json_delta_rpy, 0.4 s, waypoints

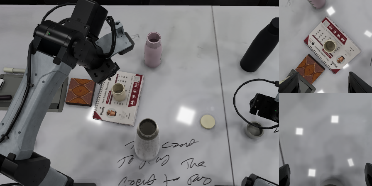R 283 -371 88, 52 0 -86, -26 -95 -15, 89. L 316 140 297, 35 -21 -91, -80 -58 -17, 58. Camera -47 33 900, 42 2 -91, 2 -100 -1

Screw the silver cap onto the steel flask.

{"right": {"position": {"x": -66.3, "y": 12.6, "z": 2.0}, "rotation": {"roll": 0.5, "pitch": 30.8, "yaw": 2.1}, "grip": 0.87}, "left": {"position": {"x": -0.2, "y": 0.0, "z": -0.1}, "rotation": {"roll": -0.1, "pitch": 0.3, "yaw": 0.3}}}
